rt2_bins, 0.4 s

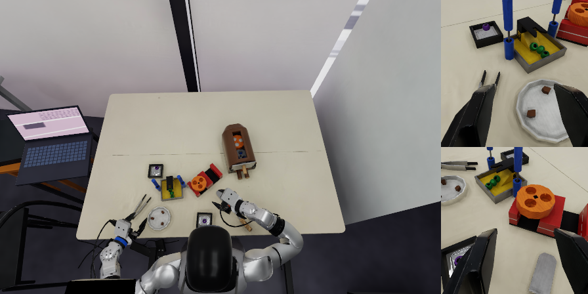R 249 -12 132, 42 79 -44, 88 -48 -1, 51. L 170 305 112, 84 -35 -41, -38 -93 0, 52. Camera 29 -30 1069, 43 1 -90, 0 -100 0

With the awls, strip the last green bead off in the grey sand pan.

0 128 128 128 127 128 128 90 128 128 128 128 128 128 87
